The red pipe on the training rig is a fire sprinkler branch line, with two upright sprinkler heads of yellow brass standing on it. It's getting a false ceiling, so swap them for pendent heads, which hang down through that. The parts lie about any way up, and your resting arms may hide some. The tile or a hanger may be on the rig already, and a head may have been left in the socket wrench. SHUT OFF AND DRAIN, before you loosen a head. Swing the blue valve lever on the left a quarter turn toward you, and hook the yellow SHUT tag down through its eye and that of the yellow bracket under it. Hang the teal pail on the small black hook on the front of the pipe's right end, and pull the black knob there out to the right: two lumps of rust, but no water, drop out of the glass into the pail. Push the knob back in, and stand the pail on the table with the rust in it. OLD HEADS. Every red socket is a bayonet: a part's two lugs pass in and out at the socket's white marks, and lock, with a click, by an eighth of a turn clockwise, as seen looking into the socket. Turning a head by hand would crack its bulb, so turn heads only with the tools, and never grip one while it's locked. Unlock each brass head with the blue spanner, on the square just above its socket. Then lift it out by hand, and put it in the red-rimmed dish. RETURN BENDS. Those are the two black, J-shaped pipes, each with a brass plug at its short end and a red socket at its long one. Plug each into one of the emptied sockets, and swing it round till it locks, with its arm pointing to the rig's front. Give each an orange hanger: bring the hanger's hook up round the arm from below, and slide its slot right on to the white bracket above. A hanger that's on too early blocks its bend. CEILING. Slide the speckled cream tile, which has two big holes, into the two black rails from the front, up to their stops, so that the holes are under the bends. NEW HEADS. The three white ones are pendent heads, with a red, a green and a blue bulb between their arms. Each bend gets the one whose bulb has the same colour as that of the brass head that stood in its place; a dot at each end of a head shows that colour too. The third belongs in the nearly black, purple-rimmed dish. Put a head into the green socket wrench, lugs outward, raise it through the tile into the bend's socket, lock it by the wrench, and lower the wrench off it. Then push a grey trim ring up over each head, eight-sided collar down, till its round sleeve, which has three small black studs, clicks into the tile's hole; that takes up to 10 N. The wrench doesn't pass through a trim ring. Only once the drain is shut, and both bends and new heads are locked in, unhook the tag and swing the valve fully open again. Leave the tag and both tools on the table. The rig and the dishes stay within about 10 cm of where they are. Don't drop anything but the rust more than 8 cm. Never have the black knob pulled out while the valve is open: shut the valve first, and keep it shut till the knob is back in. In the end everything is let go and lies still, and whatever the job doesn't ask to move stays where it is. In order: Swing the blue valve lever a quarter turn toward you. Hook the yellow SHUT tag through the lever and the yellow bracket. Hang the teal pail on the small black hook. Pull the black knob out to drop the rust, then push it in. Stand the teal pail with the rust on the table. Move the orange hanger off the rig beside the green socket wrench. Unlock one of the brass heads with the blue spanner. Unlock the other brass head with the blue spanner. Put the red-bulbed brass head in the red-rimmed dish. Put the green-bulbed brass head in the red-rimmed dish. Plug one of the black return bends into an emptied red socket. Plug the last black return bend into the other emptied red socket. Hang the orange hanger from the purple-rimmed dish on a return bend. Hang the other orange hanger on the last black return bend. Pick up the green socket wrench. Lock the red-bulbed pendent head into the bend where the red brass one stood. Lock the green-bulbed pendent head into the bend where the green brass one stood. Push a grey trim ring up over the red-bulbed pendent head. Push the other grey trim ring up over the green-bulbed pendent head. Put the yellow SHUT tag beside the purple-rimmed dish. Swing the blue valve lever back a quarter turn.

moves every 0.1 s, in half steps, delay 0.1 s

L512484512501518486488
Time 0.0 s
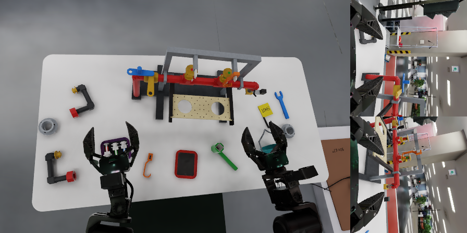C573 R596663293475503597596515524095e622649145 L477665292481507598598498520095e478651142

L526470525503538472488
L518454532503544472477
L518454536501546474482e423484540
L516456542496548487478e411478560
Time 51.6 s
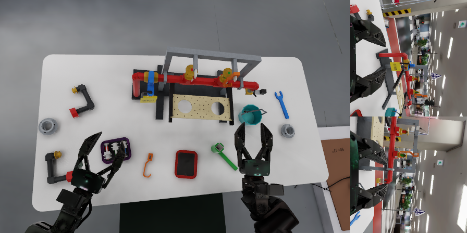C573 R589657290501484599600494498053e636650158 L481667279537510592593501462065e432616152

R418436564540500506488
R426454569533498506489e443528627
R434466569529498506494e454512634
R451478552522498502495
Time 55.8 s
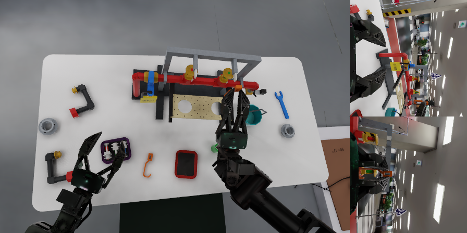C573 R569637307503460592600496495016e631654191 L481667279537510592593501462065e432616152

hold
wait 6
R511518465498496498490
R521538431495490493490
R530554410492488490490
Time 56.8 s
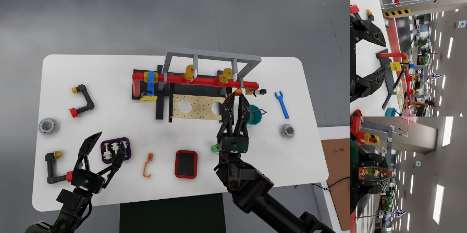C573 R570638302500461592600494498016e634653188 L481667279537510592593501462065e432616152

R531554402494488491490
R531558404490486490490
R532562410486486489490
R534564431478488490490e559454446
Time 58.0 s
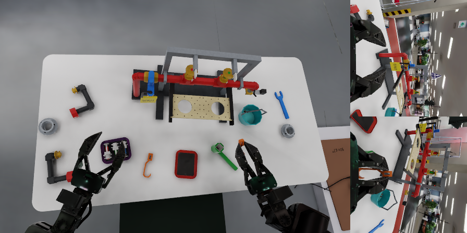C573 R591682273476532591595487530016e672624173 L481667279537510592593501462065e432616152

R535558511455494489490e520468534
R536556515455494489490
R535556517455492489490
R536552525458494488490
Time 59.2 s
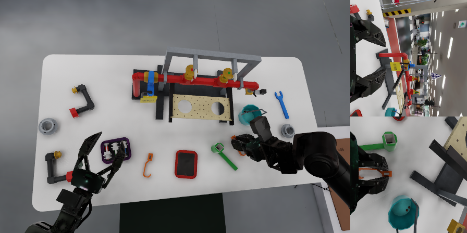C573 R597710281482592535586497551016e661630207 L481667279537510592593501462065e432616152

R495516503
R498508502
hold
hold
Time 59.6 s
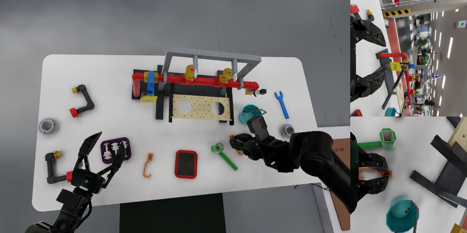C573 R596712282483592535586496552016e660631208 L481667279537510592593501462065e432616152

hold
R500502500500498500514
R500502500500498500514
R498502498498500500511
R500500500498500500505
hold
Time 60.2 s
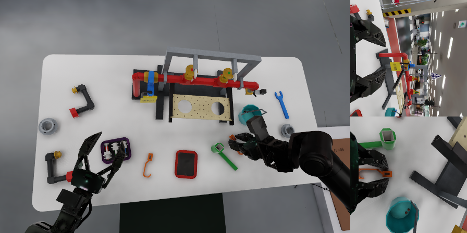C573 R596712282483592535585497552027e660630208 L481667279537510592593501462065e432616152

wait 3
R500498498
R500496498
R503482493
R506468489
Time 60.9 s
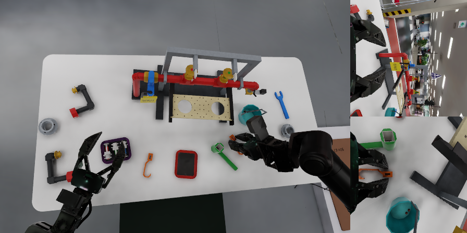C573 R596712281482592534585497552028e661630208 L481667279537510592593501462065e432616152

R521450498506502501500
R534438502509504504500
R557432519515508505500
R573434532519510508500
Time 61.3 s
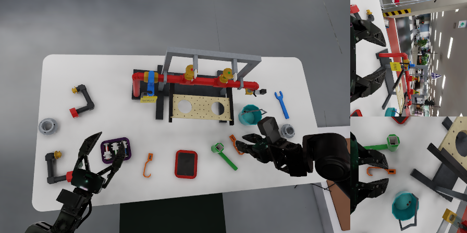C573 R601702280481591538586497551028e667624204 L481667279537510592593501462065e432616152

R593438548522512510500
R607440557527514509500
R613458558527514509500
R608480553524512511500
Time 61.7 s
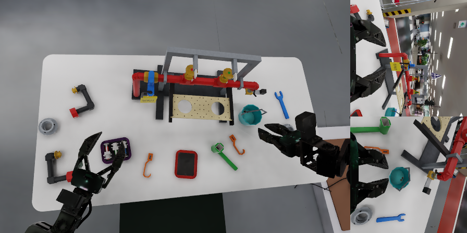C573 R619689292478580555591497542028e678609194 L481667279537510592593501462065e432616152

R610514552523514508500
R610538552523514508500
R607562547522514512500
R607576549522516512500
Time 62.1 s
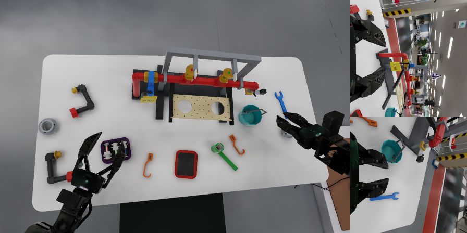C573 R641690305476566572594497534028e681605189 L481667279537510592593501462065e432616152

R594576542520516510500e456606485
R581560542519514510500e449596498
R561536534513510509500
R546518527509508504500
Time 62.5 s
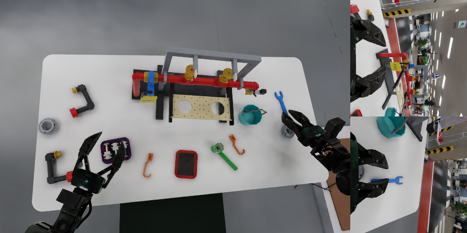C573 R658705313478554581597500526028e673622186 L481667279537510592593501462065e432616152

R521504518506504501500
R505502507
R499496504
hold
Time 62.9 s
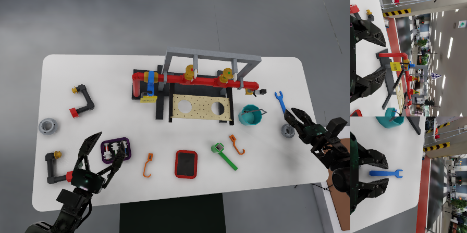C573 R662706315480551583597500523028e670627188 L481667279537510592593501462065e432616152

hold
R493512525
R487526546
R487518536
R495510527
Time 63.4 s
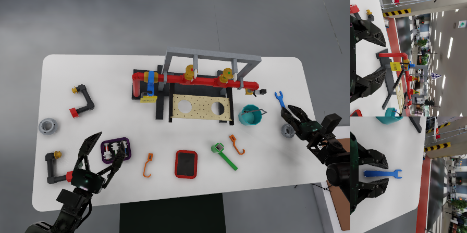C573 R660709320479551583597500524028e666630193 L481667279537510592593501462065e432616152

R497512526
R494510519
R498504512
R501502504500502500472
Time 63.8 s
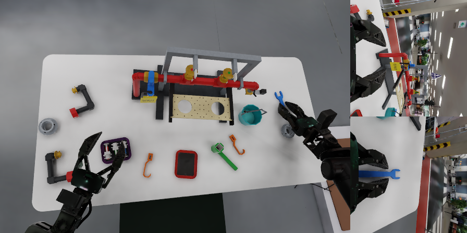C573 R659711324480551584597500523028e663633197 L481667279537510592593501462065e432616152

R500500502500502500472
R498500502500500500481
R498500502500500500487
R498500500500500500487
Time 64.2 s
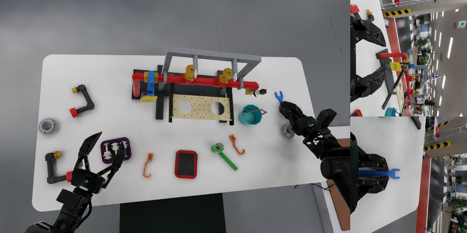C573 R660712325480551584597500523014e663633197 L481667279537510592593501462065e432616152

R500500500500500500487
R500484500
R500468500
R504456501
R504456501
R502474500
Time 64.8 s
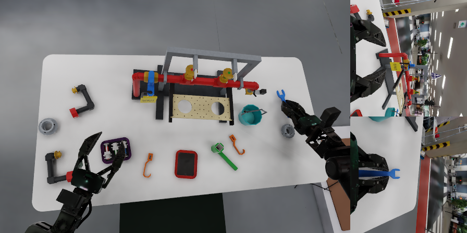C573 R659706325480551583597500523014e666630195 L481667279537510592593501462065e432616152

R502490500
hold
R504498501
R504498503
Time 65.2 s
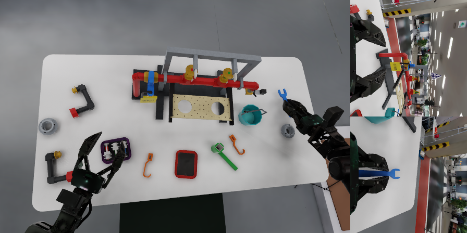C573 R659704325480551583597500523014e667629194 L481667279537510592593501462065e432616152

R502498500
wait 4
R496474479509500487490
R490446455519502475490
R480436435522500470490
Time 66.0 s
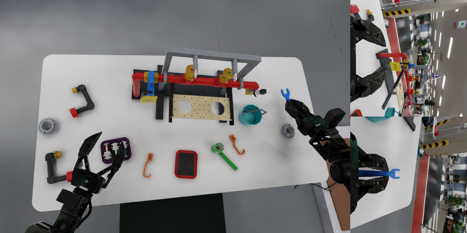C573 R660699323485548587598492521014e670626191 L481667279537510592593501462065e432616152

R476438426521500467490
R465440428518498471490
R454444432514498478490
R436452439508500489490
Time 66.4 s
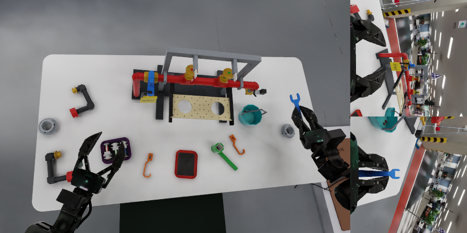C573 R656684310497535594593468515014e678614180 L481667279537510592593501462065e432616152

R419460446
R399464454497498507490e507478493
R388468460493498515490e502498492
R382464465492500519490
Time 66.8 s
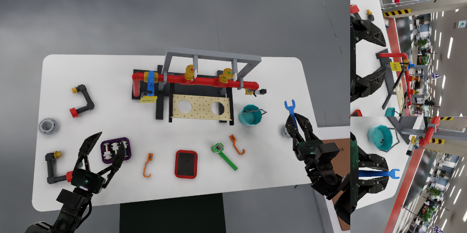C573 R640676300498535594593467514014e681607179 L481667279537510592593501462065e432616152

R384464467490500519490
R380460467492500521490
R382460467494500519490
R380462467492500519490
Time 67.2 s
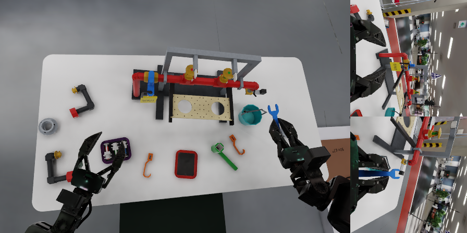C573 R617670293494541591597480515014e679612178 L481667279537510592593501462065e432616152

R382460469492500521490
R379456471494498521490
R382458469494500519490
R381460473494500519490e420596523
